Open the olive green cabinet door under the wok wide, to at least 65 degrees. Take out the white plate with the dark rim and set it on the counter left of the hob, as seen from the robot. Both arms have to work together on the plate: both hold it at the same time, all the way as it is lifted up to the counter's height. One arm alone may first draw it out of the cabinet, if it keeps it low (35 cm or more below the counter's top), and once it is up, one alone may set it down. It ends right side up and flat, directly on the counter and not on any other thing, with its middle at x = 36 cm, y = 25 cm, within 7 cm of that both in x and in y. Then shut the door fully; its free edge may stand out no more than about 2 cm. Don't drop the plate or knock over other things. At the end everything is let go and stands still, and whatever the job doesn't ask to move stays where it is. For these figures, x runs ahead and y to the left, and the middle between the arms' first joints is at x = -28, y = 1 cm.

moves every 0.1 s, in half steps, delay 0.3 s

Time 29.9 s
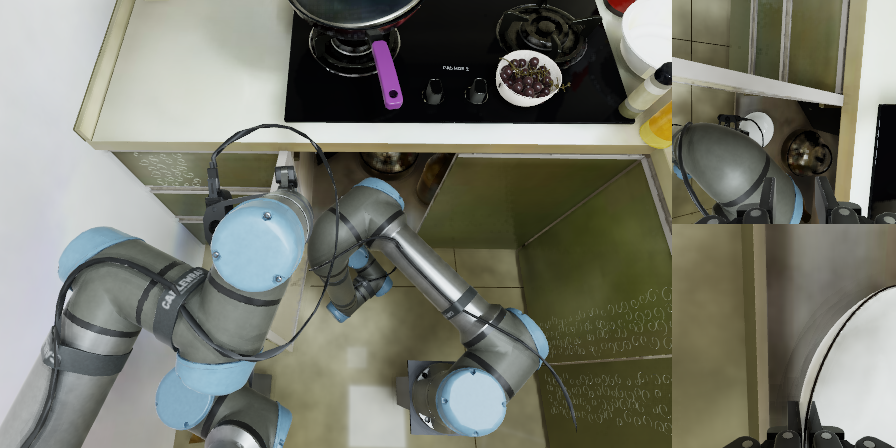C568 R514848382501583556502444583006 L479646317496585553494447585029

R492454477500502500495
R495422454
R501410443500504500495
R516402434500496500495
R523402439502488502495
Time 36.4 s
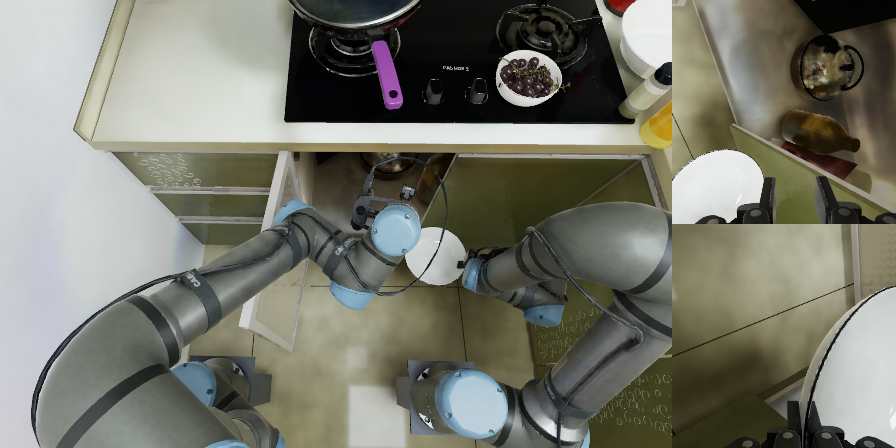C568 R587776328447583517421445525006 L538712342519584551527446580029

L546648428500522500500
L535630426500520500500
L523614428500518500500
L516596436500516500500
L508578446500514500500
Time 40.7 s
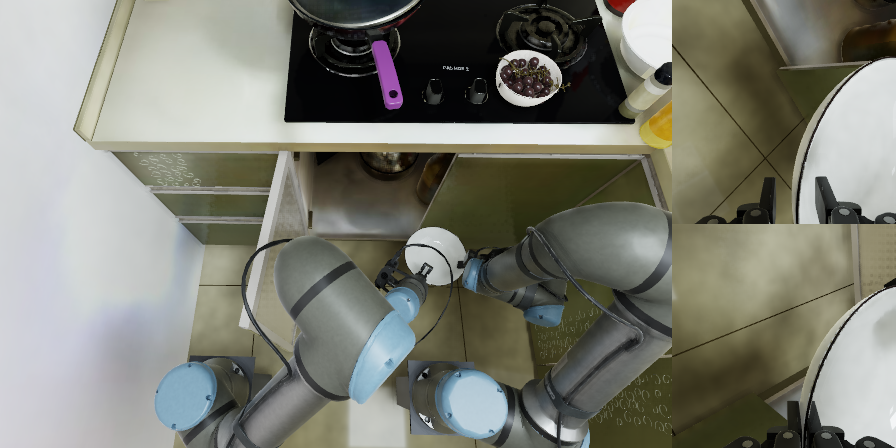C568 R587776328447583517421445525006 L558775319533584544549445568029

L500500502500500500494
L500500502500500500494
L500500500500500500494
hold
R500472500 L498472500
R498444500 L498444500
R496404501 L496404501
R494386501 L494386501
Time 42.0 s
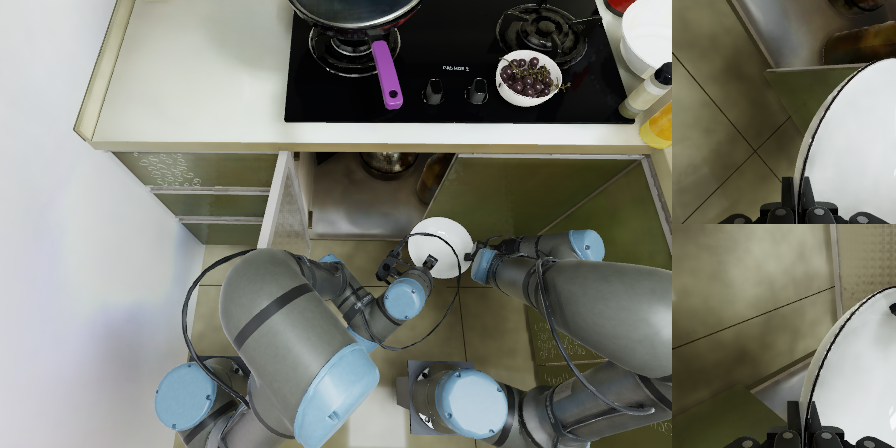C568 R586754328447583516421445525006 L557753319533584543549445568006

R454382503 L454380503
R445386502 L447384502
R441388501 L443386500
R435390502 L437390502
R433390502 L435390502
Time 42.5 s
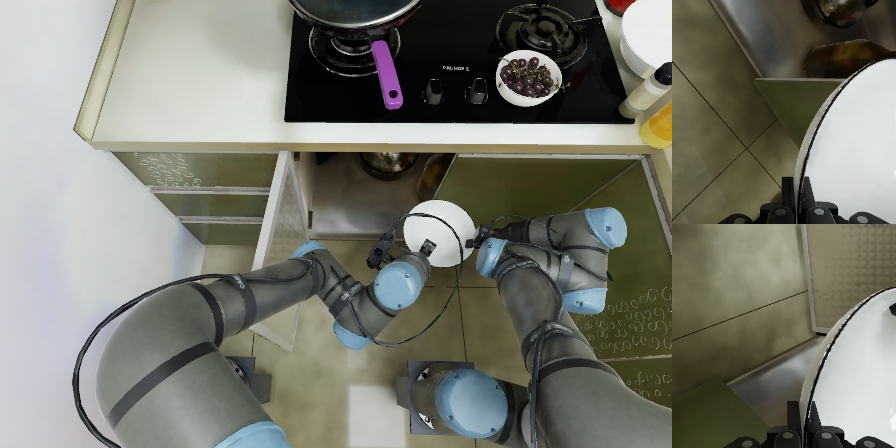C568 R578727329447583516421445525006 L548726320533584543549446568006

R431392503 L433392502
R429394501 L431394501
R427396501 L429394501
R427394501 L429394501
R427394501 L429394503
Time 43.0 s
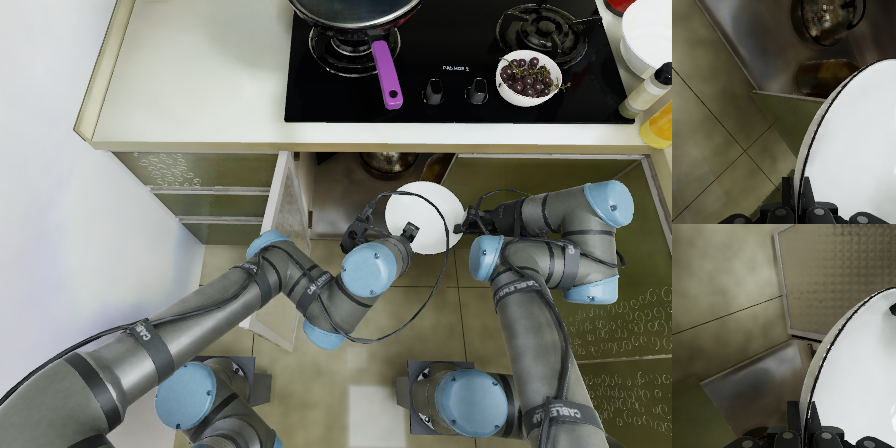C568 R564703329447583516420445525006 L534702320533584543549446568006

R427394501 L431394503
R427396501 L429394503
R427396501 L429394501
R427394501 L429394501
R427394501 L429394501
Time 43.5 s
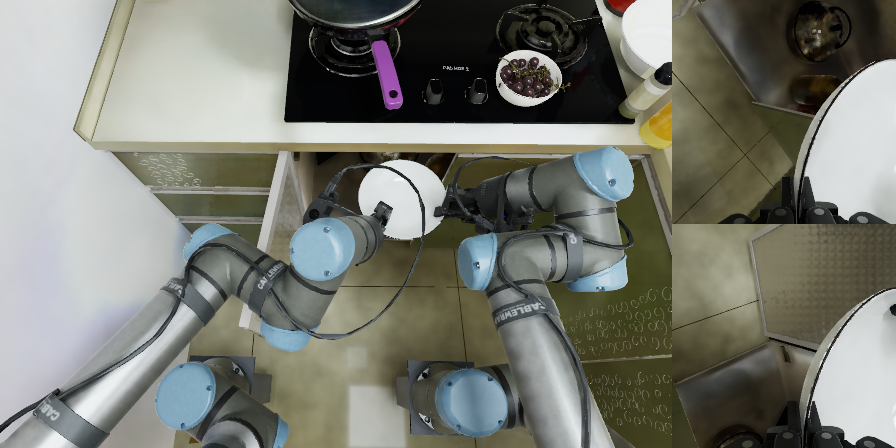C568 R547680329447583517420445525006 L517679320533584543549446568006

R453432501 L457432500
R480470500 L484470499
hold
hold
hold
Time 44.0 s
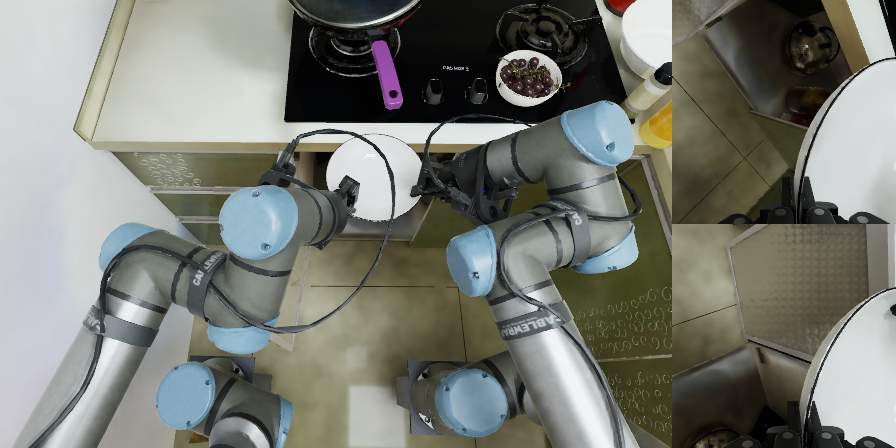C568 R533660330447583517420445525006 L503659321533584544549445568006

R500498498500498502527
R500498498500498502527
R498498498500500502527
R500500500500502500514
R513478495
R529456491
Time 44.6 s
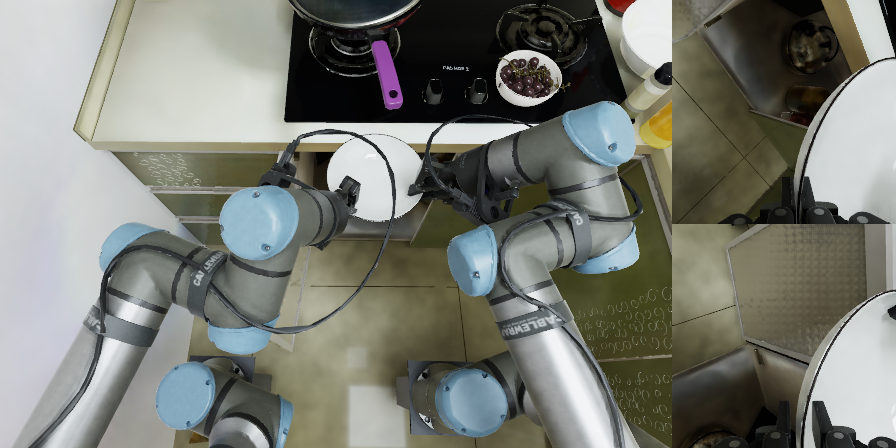C568 R533659330447583516421444524030 L504659321533584544549445568006

R552424486
R566414484
R585412486
R592424489
R598430490
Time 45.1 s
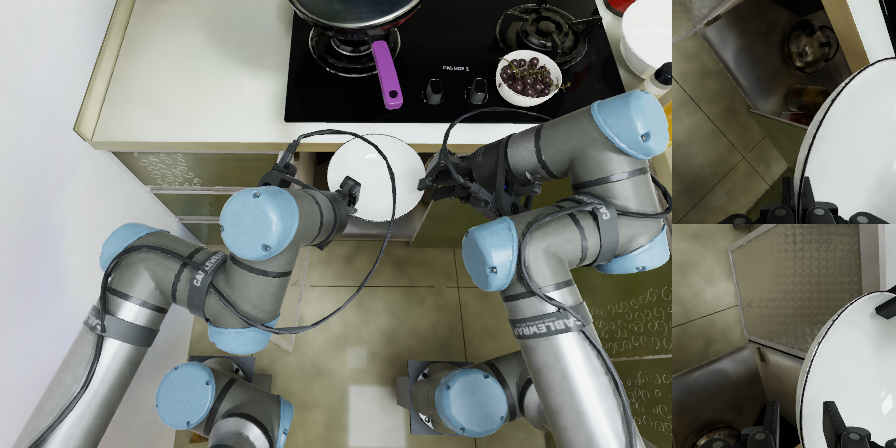C568 R539651328447583516421444525032 L504659321533584544549445568006

R598430490
R600430489
R600430489
R564456492
R526480499
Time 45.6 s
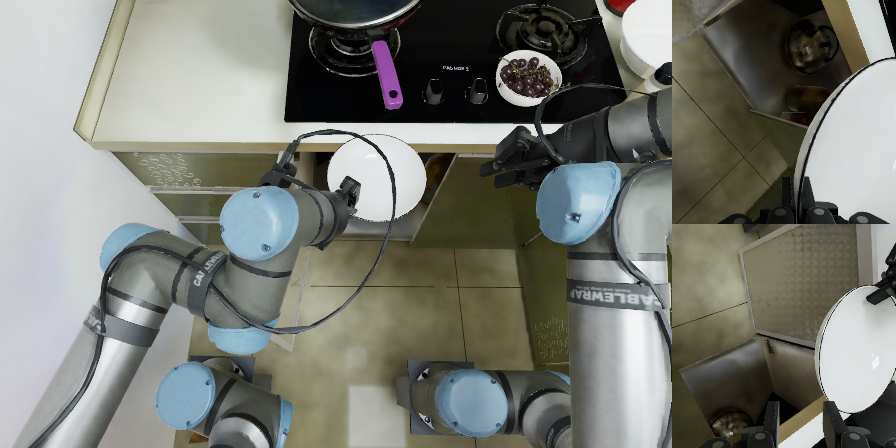C568 R561634325447583516421444525032 L504659321533584544549445568006

R498500500
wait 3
L482500536500490500494
L432506627500460500494
L353516735500424502494
L376516686500438502494
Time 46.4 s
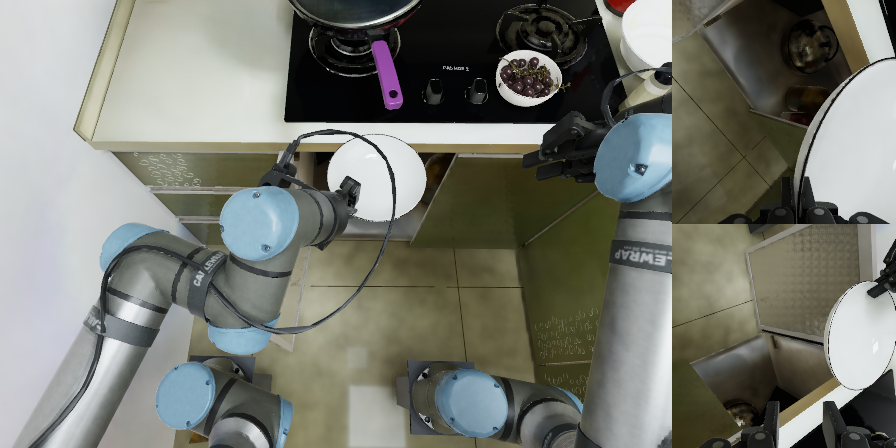C568 R571627324447583517421444525032 L504659321533584544548445568006

L326524700500428502494
L278534704500418502494
L298532680500428502494
L320532625502442502494
L370522577502460500494
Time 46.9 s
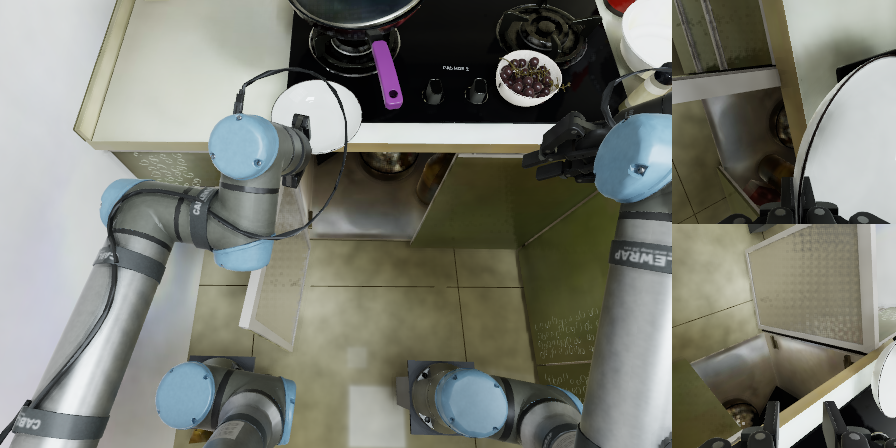C568 R571627324447583517421444525032 L475662361509584554512445583006

L386520566502466500494
L472504515500492500494
hold
hold
hold
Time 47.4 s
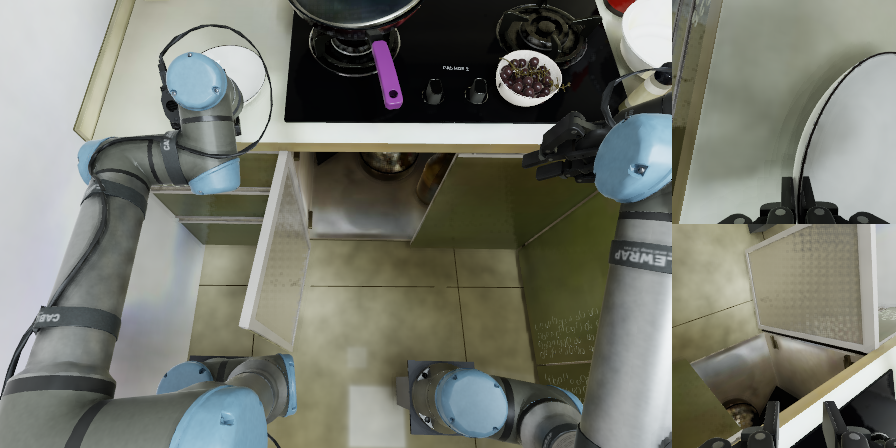C568 R571627324447583517421444525032 L441668386487583554480444581006

hold
L498508500
L498516500
L498522500
L498520500
L498516500
L500514500
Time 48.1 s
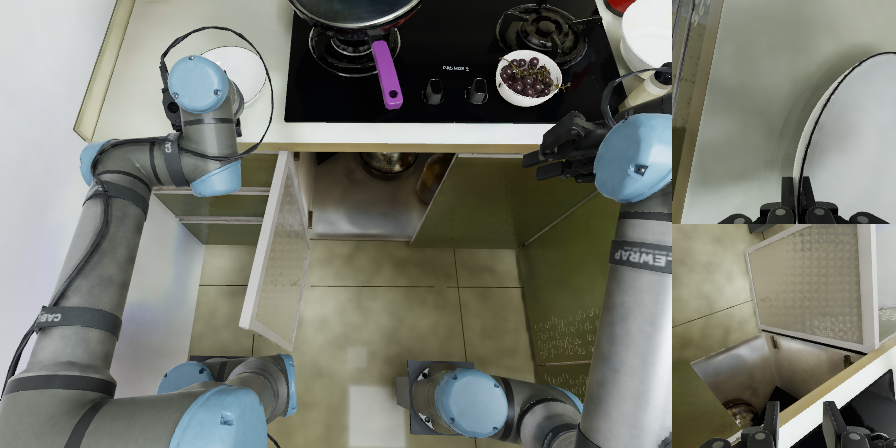C568 R571627324447583517421444525032 L441670386487583554480444580006

L500512500
L500510498
L500510498498500500520
L500508498498500500520
L500506498498500500520
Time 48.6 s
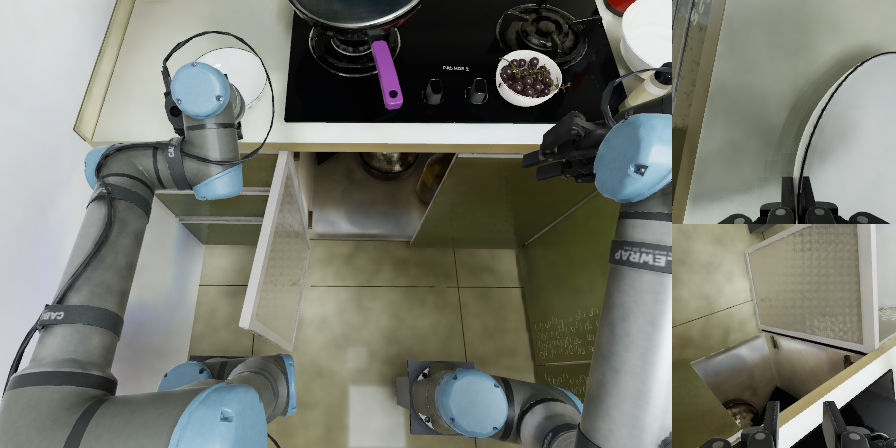C568 R571627324447583517421444525032 L441672386487583555480444580006

L500506498498500500511
L504486487
L506466477
L511438459
L511426449
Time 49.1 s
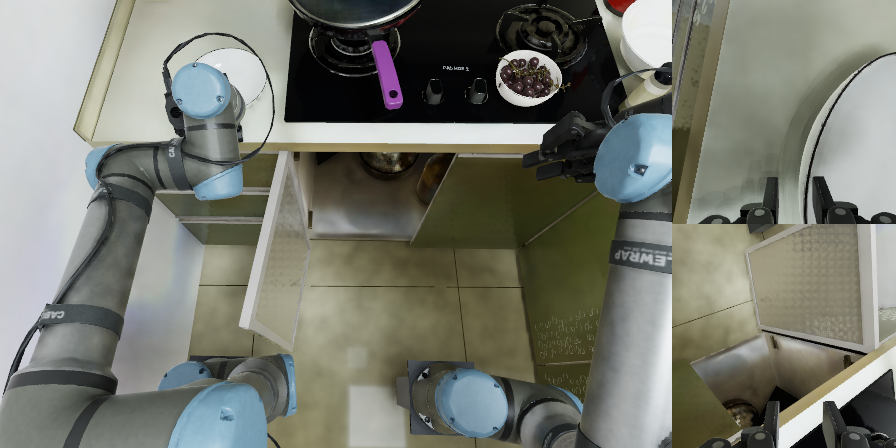C568 R571627324447583517421444525032 L441672386486583554480444581026

L514422436
L514426432
L515430428
L513430428
L510454453
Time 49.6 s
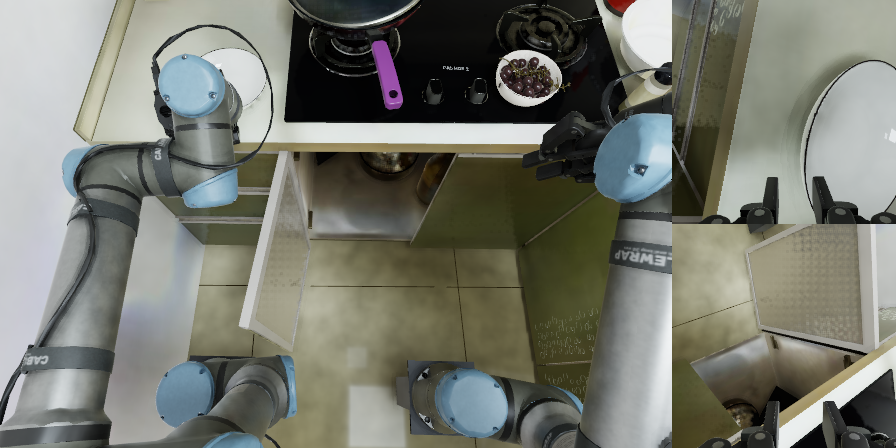C568 R571627324447583517421444525032 L443659375486583554480445581026

L505478481
hold
hold
hold
L501512496498504500500
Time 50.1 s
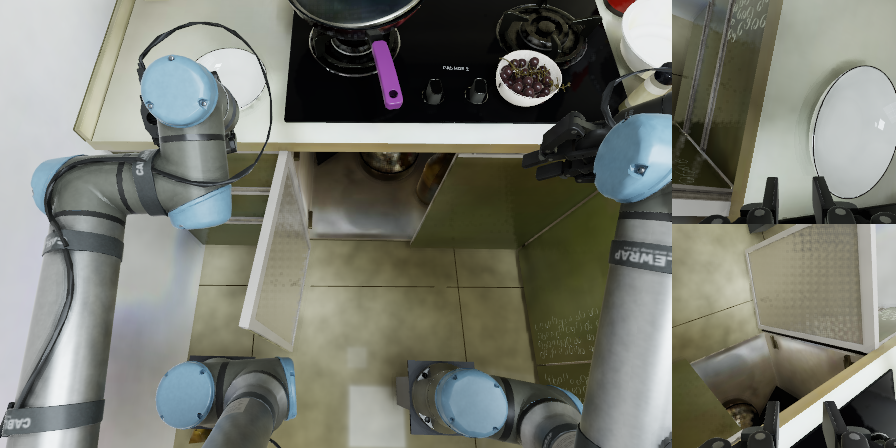C568 R571627324447583517421444525032 L445649365486583554480445581026

L506548478492514501500
L512596457482526503500
L520634433474538503500
L525656418470546502500
L530660409471548497500
L530646411475544497500
L528618423481536495500
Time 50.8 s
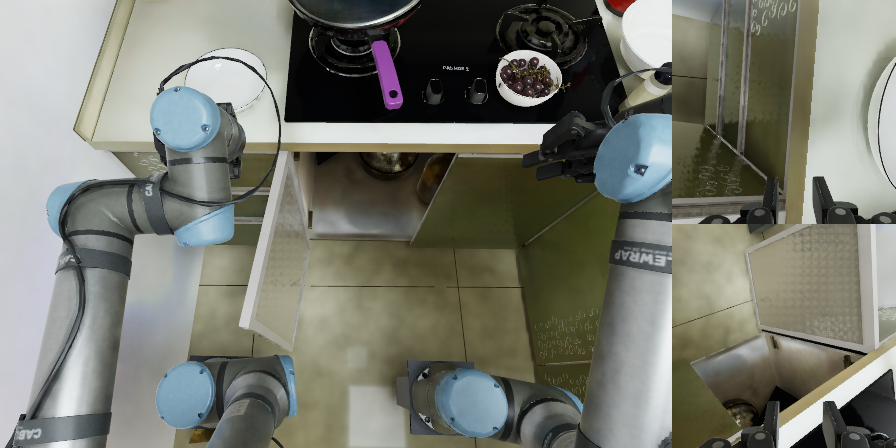C568 R571627324447583517421444525032 L448670355495590543499456590026

L521576447489524496500
L510536476495510497500
L503508493
hold
hold
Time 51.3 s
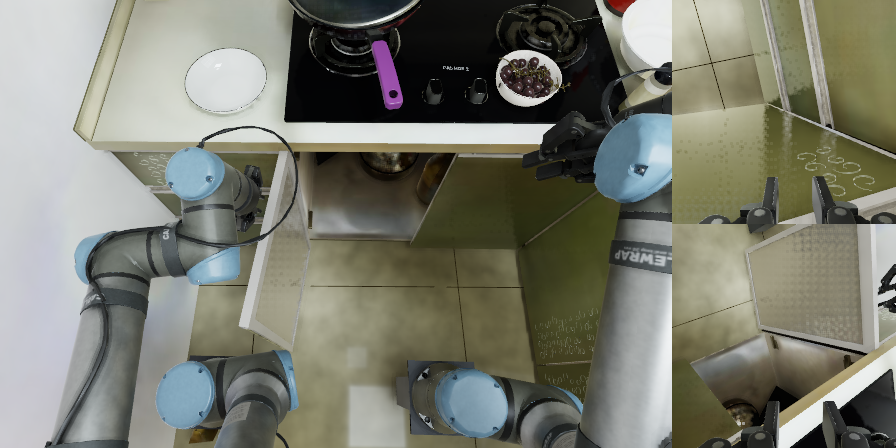C568 R571627324447583517421444525032 L454694340507595531521468592026

hold
L506500499500500500474
L512500498500500500474
L516500497500500500475
L514500497500500500489
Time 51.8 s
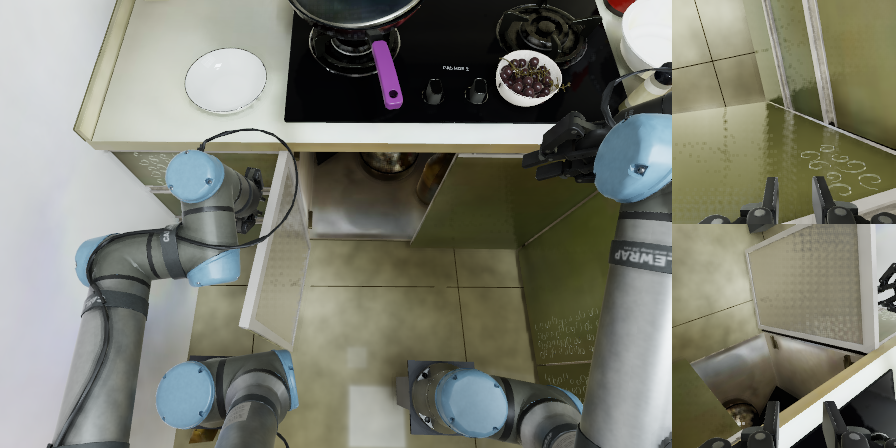C568 R571627324447583517421444525032 L454694340507595531521468592026

L512500500
L512500500
L515500495502500500500
L519502490506500499500
L522504486508498499500
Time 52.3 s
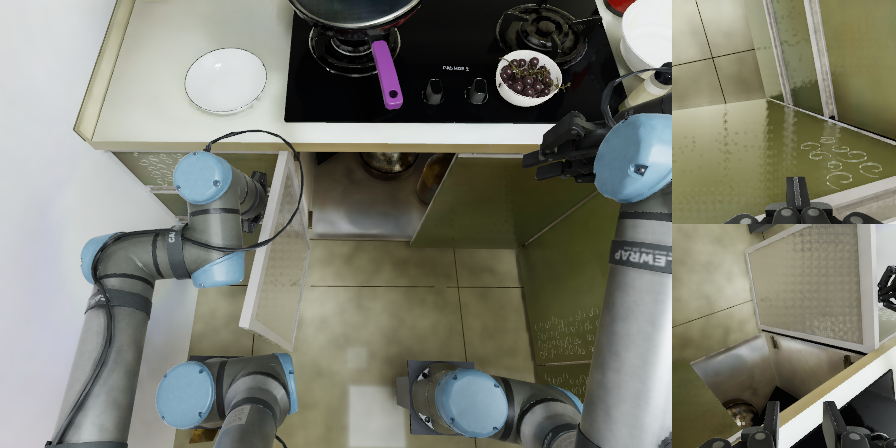C568 R571627324447583517421444525032 L457694339507595531521469593000

L526506485510498498500
L532506486510498498500
L532506488510498498500
L533506490510496498500
L531506490509496496500
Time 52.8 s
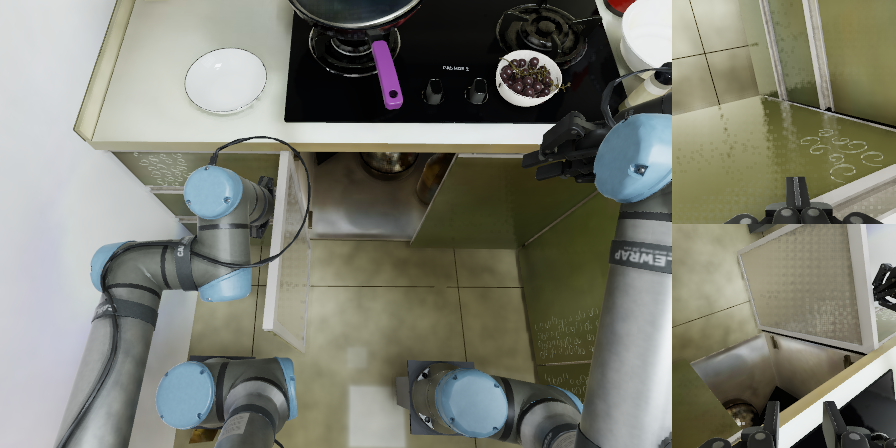C568 R571627324447583517421444525032 L461695337508593536520464591000

L533506490510498498500
L532506488510498498500
L532506488510498498500
L525504491507498497500
L526504495508498499500
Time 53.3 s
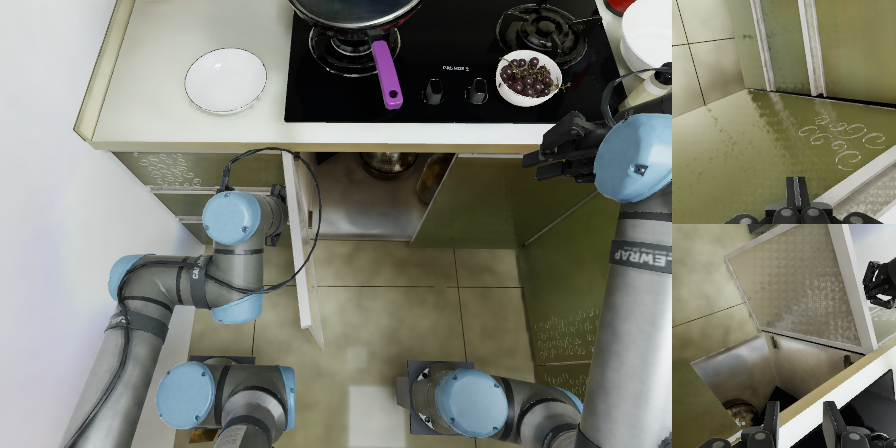C568 R571627324447583517421444525032 L468696335508590543517456588000

L528504497508498499500
L534506498510498498500
L532506498508498499500
L534506498508498499500
L532506498508498499500
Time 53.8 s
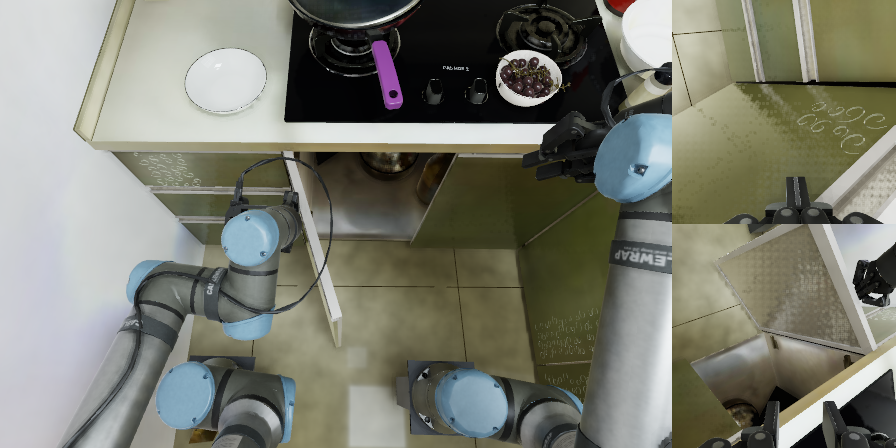C568 R571627324447583517421444525032 L475697334508587549515450585000

L534506498510498498500
L528506499508498499500
L527506501508498499500
L527506505508498499500
L532506506508498499500
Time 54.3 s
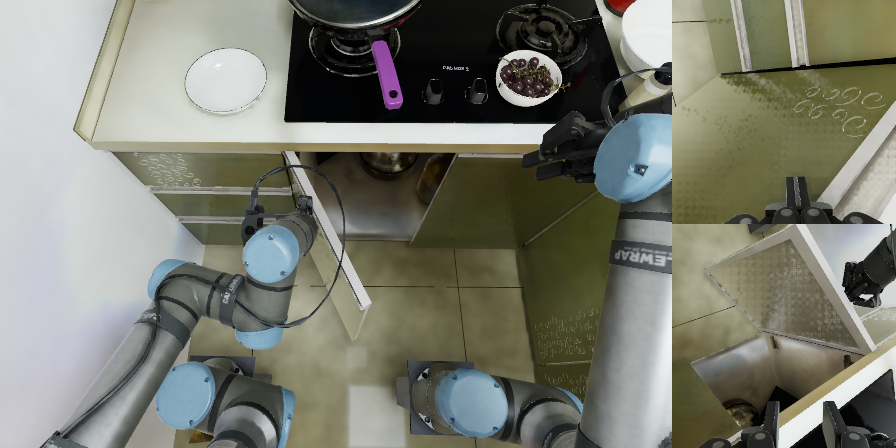C568 R571627324447583517421444525032 L483698333509582556513443581000

L534506506508498499500
L530506507508498499500
L532504506508498499500
L532506506508498499500
L527504505506498499500
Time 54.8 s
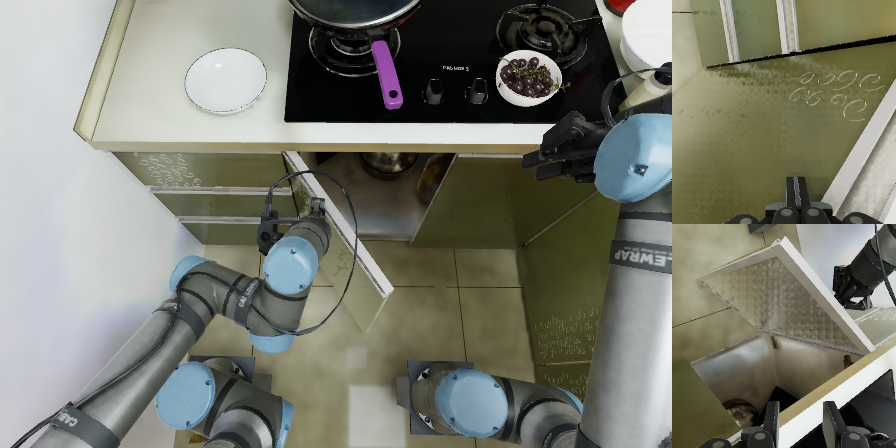C568 R571627324447583517421444525032 L489698335509579561511439578000

L526504509508498499500
L525502514508498500500
L529504515508498500500
L529504515508498499500
L529504515508498499500
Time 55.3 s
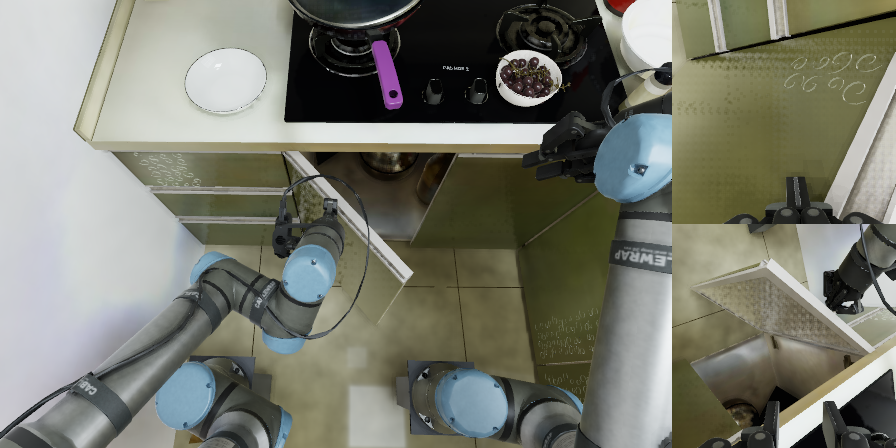C568 R571627324447583517421444525032 L496700337508575566509433574000

L529504515508498499500
L529504515508498499500
L525504512506498499500
L523502516506498499500
L524502518506498501500
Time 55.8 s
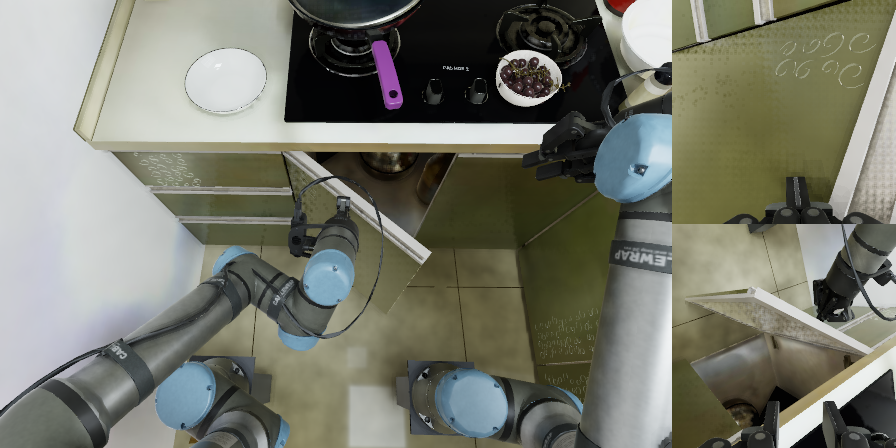C568 R571627324447583517421444525032 L502700340507571570508429570000

L526502521508498499500
L526504521508498499500
L524504522508498499500
L524504522508498500500
L524504522508498500500
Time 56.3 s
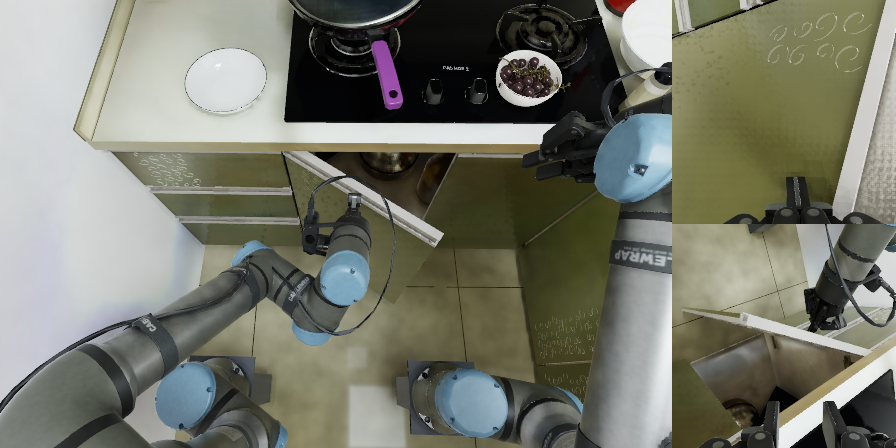C568 R571627324447583517421444525032 L507701344507567574506426567000

L522502518506498499500
L520504519506498499500
L518502521506498499500
L521504527508498500500
L519504527506498499500
